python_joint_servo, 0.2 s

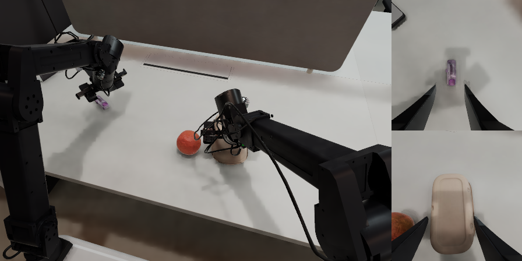R joints 39 120 88 -23 14 19, 436 -1 58, 58 16 -80, 27 -96 1, 87. L joints 8 118 93 -43 -28 -50, 456 453 69, 23 50 -84, 90 -44 -1, 54. Camera -22 -58 612, 61 22 -76, 34 -94 0
right.servo_j([0.688, 2.093, 1.543, -0.399, 0.247, 0.334])
right.gripper.move(0.087)
left.servo_j([0.142, 2.067, 1.623, -0.750, -0.483, -0.869])
left.gripper.move(0.054)

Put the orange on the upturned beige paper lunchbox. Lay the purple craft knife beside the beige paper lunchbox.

right.servo_j([0.702, 2.056, 1.616, -0.496, 0.229, 0.305])
right.gripper.move(0.088)
left.gripper.move(0.055)
